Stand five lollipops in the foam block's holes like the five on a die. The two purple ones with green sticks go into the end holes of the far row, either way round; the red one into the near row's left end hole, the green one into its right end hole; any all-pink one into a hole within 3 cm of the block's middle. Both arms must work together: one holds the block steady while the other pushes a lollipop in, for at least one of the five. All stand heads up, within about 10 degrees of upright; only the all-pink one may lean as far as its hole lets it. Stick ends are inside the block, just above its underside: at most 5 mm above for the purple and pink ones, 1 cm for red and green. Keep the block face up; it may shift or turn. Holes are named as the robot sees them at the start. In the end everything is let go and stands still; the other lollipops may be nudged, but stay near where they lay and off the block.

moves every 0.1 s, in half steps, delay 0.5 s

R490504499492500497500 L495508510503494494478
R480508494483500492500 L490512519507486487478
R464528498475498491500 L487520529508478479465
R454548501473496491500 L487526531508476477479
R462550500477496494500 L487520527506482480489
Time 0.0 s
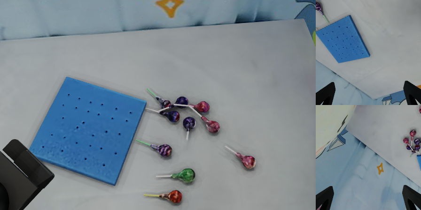C563 R569599316497582557427537442089e605504196 L455625278499595531433522429089e364600208

R464554496482494498460 L487516525506484482479
R460556494488490503460e467492553 L487516527508482481479
R452562493487486505468e468494559 L485520531508480481488
R472542495492492501489 L490514519503488486500
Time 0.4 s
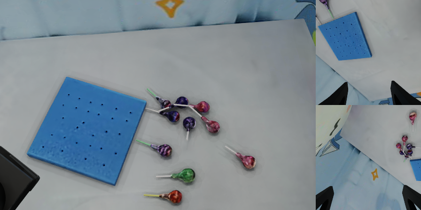C563 R563603316500590544429531437089e600502203 L453629282505593535445532423043e364608205

R471544491494490503500 L490512519505488486478
R463550490497486506500 L489514527508486483478
R453562487495482508500 L485522531508482479490e511546467
R473548487494488503500 L488516519503488486500e506526477
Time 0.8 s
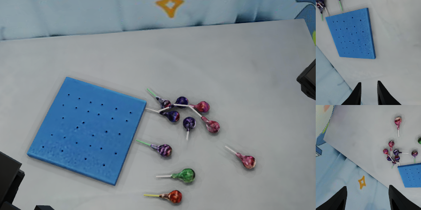C563 R555613316497594535433524430042e595500214 L451633287513591540458542420021e365619201

R475544487498488504500 L488518521503488486500
R463548486503482506500 L487518529506486482500
R454562481501478510500 L483522532508482479500
R476548482495488506500 L488514521505488486500
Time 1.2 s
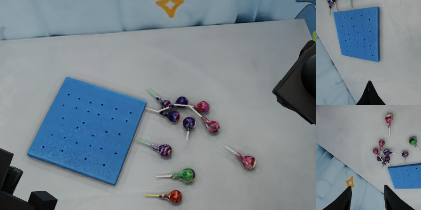C563 R548622314490594531438519424042e592500223 L450636291519587545469549418000e366627197

R476544483498486504500 L490516519504490484500
R466548483503480506500 L489518529506488480500
R456560478503476508500 L484524535506484477500
R476550476496486504500 L488518521504490484500
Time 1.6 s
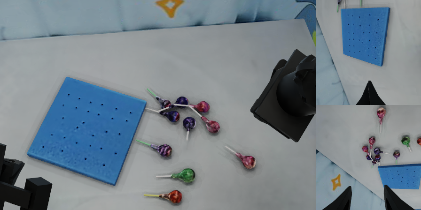C563 R541632312482594531446517417042e592501232 L448640296525583550481555418000e368633193

R474544477498484504500 L488514523506490484500
R466548479501478506500 L489520531508490481500
R458560474501474508500 L486528537506488477500
R463570464498474504500 L484530539505488472500
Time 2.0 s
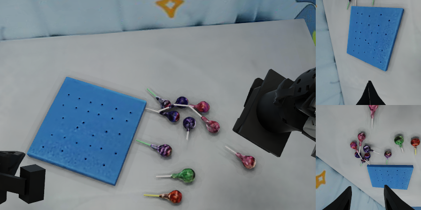C563 R535641310475592529456516412042e591503243 L447644301531578555494559419000e371640189

R463566464498474504500 L484528541507490473500
R465558466498474504500 L484526539507492475500
R467560467496474504500 L486526543505494472500
R465562466494470503500 L487530547503496470500
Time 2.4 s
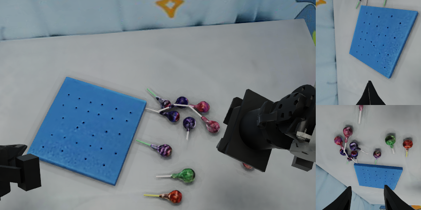C563 R528650307467591526467515407042e588507254 L446649306537572559507561421000e374647185

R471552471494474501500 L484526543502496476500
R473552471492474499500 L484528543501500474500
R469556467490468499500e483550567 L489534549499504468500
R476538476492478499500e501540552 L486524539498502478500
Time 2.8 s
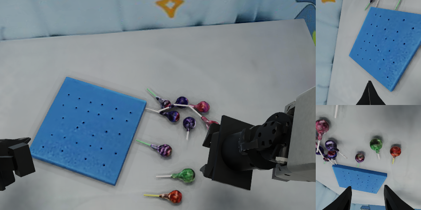C563 R521661301460590518484513402042e582513268 L445657312547562562522560423000e379655183

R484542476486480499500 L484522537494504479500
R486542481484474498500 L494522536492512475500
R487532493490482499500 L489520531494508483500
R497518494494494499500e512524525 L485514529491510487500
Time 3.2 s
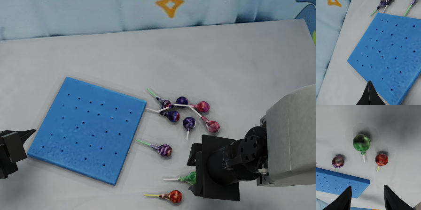C563 R515671296458590506505510401042e577520279 L444665320561552560532553421000e382662185

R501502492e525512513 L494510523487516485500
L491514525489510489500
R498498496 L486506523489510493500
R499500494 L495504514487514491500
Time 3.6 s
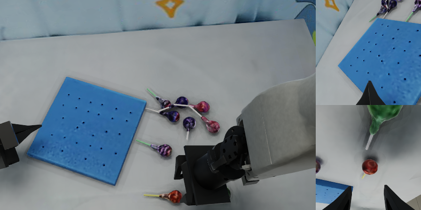C563 R512679293458591493519500402042e576527287 L443673325571547553535543417000e384665191

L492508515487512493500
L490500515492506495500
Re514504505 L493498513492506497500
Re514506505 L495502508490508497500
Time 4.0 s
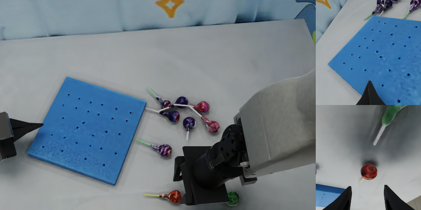C563 R513679293458591491519499402042e577530290 L443677327580544541529531409000e384667198

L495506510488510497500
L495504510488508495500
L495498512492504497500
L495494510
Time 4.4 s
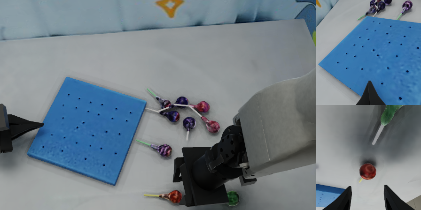C563 R512679292459591491520499402042e577530290 L443679328585544530523521405000e383667204

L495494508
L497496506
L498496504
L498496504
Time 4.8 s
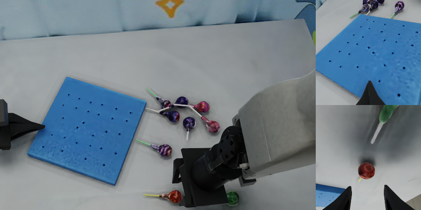C563 R512679292458590491520499402042e578530291 L443682328587544521517513402000e384667209

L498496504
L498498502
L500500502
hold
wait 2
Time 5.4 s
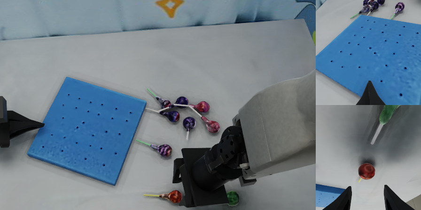C563 R512679292458590491520499402042e578531291 L442681329587544521517513402000e384667210

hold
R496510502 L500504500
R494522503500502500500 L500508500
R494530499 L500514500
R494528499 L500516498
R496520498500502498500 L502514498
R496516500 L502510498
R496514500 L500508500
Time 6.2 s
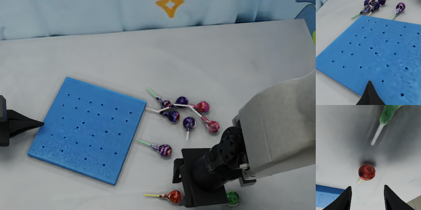C563 R512681292458590491519499402042e578532292 L442681329587544521518513402000e384667210

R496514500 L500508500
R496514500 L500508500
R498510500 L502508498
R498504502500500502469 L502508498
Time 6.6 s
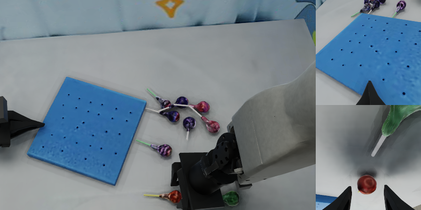C563 R511685292459591492518499402042e576535295 L442683329587544521518513402000e385668210

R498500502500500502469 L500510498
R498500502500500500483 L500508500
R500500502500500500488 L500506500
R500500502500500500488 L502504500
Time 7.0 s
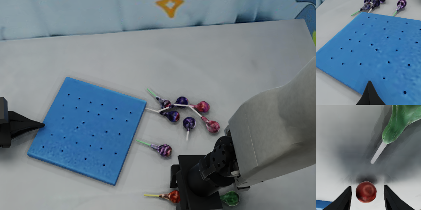C563 R511688292459591492518499402042e574537297 L442683329587544522518513402000e385668210

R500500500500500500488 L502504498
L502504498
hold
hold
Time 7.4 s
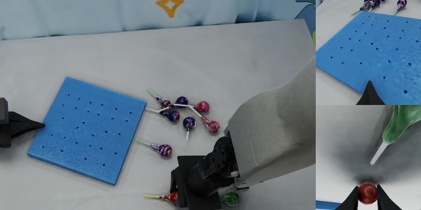C563 R511688292459591492518499402024e574537297 L442684330587544522518513402000e385668210

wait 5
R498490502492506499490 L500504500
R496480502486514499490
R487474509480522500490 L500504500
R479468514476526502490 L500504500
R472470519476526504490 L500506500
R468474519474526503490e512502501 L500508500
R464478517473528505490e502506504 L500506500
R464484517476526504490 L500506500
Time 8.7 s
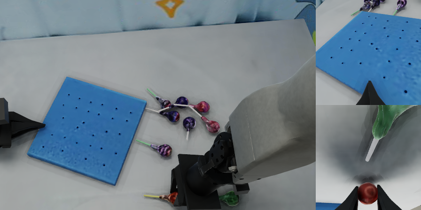C563 R510686291459590486510489401024e577537297 L442684330587544522517514402000e385668210

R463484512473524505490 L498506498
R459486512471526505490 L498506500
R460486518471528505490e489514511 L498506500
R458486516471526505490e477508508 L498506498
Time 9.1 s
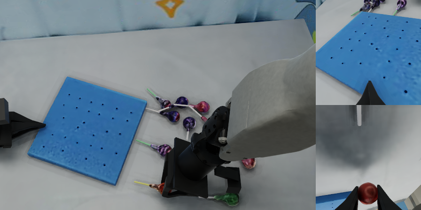C563 R504680296453586479490471405024e581538298 L442684330587543522517514403000e385669210

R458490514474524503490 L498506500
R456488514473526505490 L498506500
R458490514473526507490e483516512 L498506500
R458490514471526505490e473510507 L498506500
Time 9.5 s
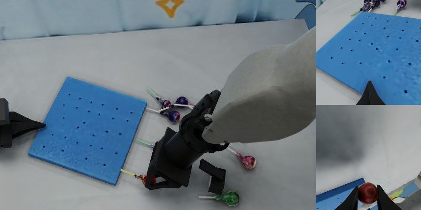C563 R495676298445578471475451417024e582541300 L442684330587543522517514403000e385669210

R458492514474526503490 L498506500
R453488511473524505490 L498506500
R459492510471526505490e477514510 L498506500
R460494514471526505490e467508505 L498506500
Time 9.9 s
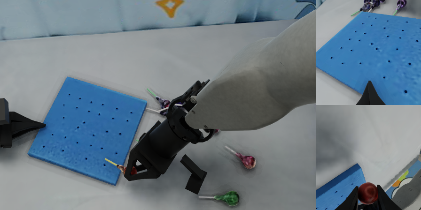C563 R487673301435569468463435434024e579544302 L442684330587543522517514403000e385669210

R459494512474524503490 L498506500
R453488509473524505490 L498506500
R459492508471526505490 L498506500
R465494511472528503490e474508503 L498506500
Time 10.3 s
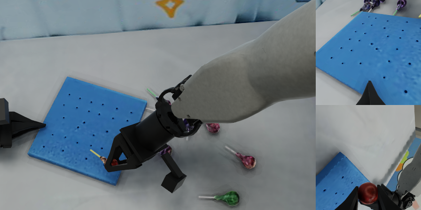C563 R478671304427561468454422456024e576547304 L442684330587543522517514403000e385669210

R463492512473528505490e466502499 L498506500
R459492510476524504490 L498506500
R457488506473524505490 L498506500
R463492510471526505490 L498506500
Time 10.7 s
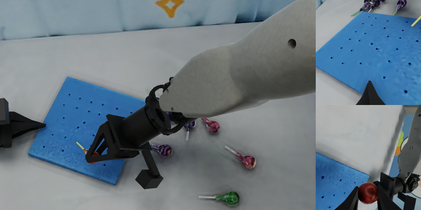C563 R469669307420553472451415480024e571550306 L442684330587543522517514403000e385669210

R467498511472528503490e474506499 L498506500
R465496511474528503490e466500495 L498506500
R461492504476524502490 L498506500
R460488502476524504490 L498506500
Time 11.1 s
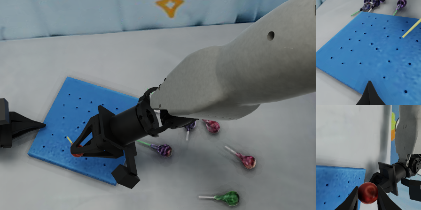C563 R460666310413545479453412506024e567552306 L442684330587543522517514403000e385669210

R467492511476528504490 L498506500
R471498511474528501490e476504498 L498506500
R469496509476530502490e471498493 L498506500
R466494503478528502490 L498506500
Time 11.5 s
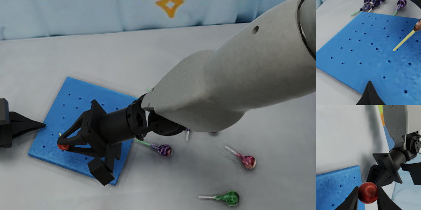C563 R454666312409540489458415533024e564554307 L442684330587543522517514403000e385669210

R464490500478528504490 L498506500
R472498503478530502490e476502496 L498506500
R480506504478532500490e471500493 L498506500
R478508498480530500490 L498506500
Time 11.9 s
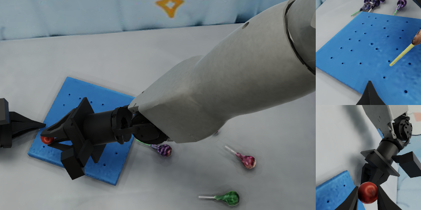C563 R448665316407538503470423556024e562556308 L442684330587543522517514403000e385669210

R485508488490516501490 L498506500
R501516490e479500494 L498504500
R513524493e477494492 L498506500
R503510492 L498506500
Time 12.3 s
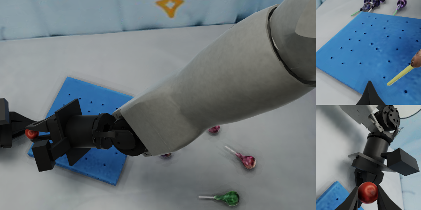C563 R442665318409538518486433573024e557557307 L442684330587543522517514403000e385669210

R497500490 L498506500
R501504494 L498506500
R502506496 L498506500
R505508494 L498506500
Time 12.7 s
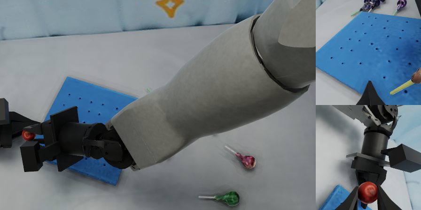C563 R442668317411540523491436576024e554557307 L442684330587543522517514403000e385669210

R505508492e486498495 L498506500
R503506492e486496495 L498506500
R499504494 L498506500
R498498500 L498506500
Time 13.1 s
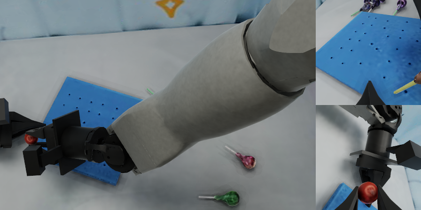C563 R441667316411539523491436576024e552557306 L442684330587543522517514403000e385669210

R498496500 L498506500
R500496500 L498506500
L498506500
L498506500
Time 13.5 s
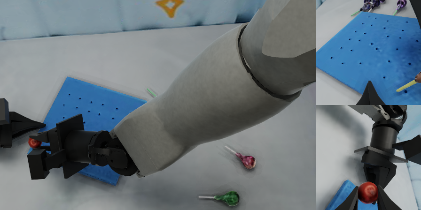C563 R442670314411540522490436576024e550557306 L442684330587543522517514403000e385669210

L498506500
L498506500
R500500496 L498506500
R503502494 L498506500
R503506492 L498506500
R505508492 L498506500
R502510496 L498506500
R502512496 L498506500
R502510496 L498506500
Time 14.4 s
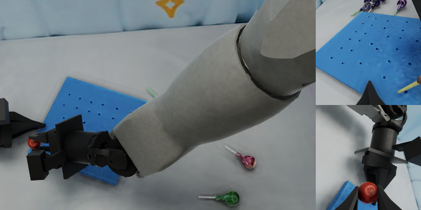C563 R442670314411539522491436576024e550557306 L442684330587543522517514403000e385669210

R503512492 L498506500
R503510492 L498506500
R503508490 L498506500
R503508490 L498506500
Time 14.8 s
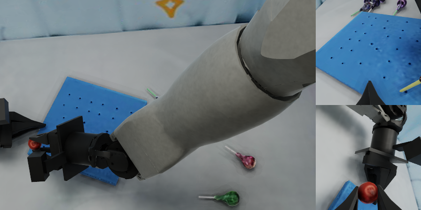C563 R442670314411538523492436576024e550557306 L442684330587543522517514403000e385669210

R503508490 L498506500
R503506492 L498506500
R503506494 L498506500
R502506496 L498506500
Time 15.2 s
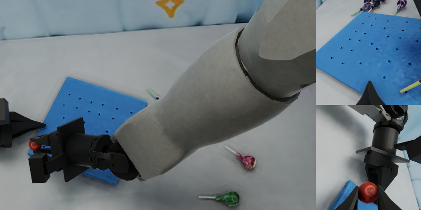C563 R442670313411538523492436576024e549558306 L442684330587543522517514403000e385669210

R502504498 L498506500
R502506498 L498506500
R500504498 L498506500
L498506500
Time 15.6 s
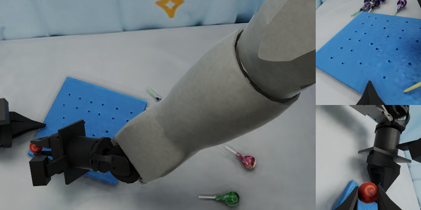C563 R443671313411538523492436576024e549558306 L442684330587543522517514403000e385669210

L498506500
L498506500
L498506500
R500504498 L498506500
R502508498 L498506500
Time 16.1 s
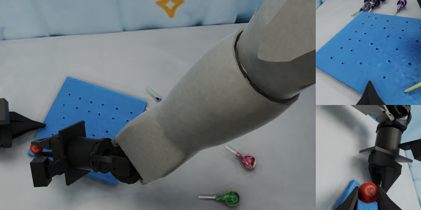C563 R443671312411539523492436576024e549558306 L442684330587543522517514403000e385669210

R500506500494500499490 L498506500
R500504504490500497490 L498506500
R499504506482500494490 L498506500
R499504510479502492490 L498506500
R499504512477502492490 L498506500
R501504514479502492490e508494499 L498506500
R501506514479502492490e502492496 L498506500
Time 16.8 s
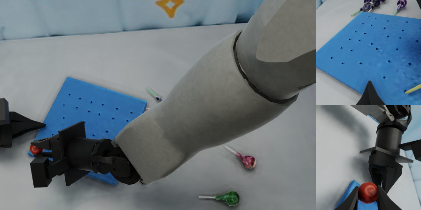C563 R442671312410539521491438578024e550559306 L442684330587543522517514403000e385669210

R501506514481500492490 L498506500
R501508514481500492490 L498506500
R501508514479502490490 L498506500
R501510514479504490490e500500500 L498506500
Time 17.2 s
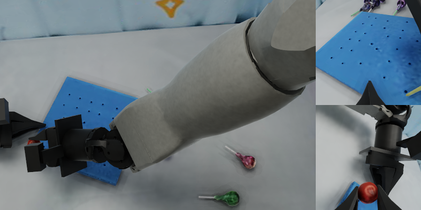C563 R441671315412545515490451587024e553558307 L442684330587543522517514403000e385669210

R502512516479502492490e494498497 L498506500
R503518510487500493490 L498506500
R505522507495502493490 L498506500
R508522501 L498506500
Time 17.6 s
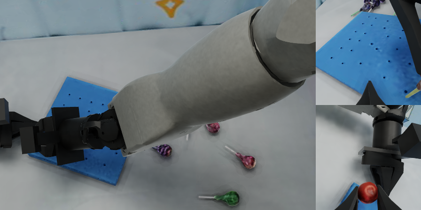C563 R440670317414551508487464592024e555558307 L442684330587543522517514403000e385669210

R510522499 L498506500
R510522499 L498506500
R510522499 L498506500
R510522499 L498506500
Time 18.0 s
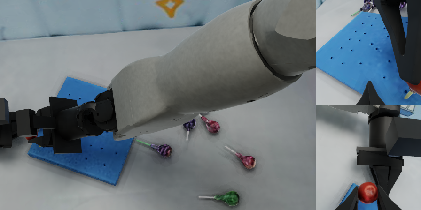C563 R439670319415553503487474596024e555558307 L442684330587543522517514403000e385669210

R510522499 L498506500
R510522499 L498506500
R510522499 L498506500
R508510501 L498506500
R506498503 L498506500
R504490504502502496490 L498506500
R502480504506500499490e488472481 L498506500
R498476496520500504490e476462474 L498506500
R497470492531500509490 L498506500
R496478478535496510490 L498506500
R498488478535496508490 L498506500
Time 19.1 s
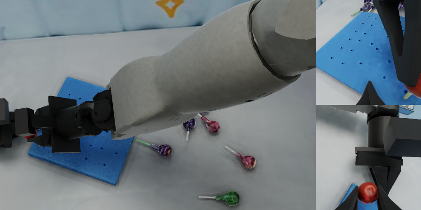C563 R439670319417555503487474596024e554556306 L442684330587543522517514403000e385669210

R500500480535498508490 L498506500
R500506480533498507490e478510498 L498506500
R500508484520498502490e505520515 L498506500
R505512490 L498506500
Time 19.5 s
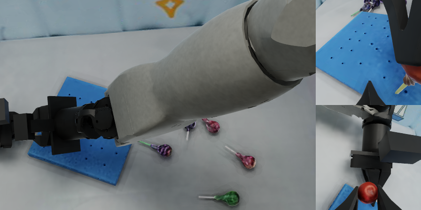C563 R439665318414549514490456589024e550552302 L442684330587543522517514403000e385669210

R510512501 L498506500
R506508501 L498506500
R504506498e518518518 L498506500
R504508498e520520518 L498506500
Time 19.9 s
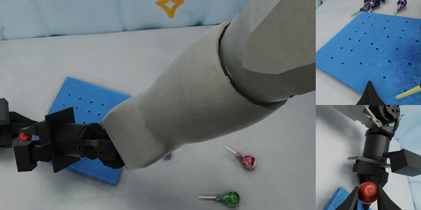C563 R438666314411541522490437577024e544550299 L442684330587543522517514403000e385669210

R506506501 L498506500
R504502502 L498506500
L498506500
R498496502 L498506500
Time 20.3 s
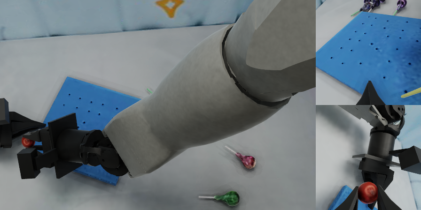C563 R440668314412541523490436576024e545553302 L442684330587543522517514403000e385669210

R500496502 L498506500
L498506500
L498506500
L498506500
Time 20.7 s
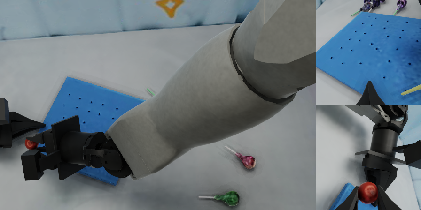C563 R441669314412541523491437577024e547555304 L443684330588543522517514403000e385669210

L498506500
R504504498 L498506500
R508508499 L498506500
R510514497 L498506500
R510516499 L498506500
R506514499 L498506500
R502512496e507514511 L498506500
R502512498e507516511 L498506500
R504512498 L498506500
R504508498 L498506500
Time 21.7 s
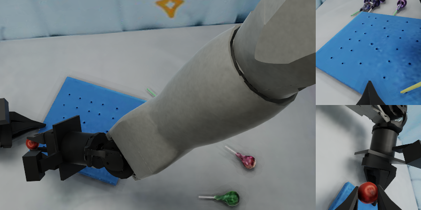C563 R442669314412541524491436577024e548555304 L443684330588543522517514403000e385669210

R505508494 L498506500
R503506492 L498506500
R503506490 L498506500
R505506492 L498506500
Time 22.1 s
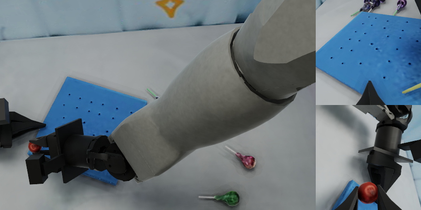C563 R442671313412541523491437577024e548557305 L443684330588543522517514403000e385669210

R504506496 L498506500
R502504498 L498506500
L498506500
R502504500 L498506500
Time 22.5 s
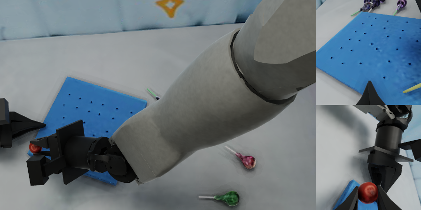C563 R442671313412540523491437577024e548557305 L443684330588543522517514403000e385669210

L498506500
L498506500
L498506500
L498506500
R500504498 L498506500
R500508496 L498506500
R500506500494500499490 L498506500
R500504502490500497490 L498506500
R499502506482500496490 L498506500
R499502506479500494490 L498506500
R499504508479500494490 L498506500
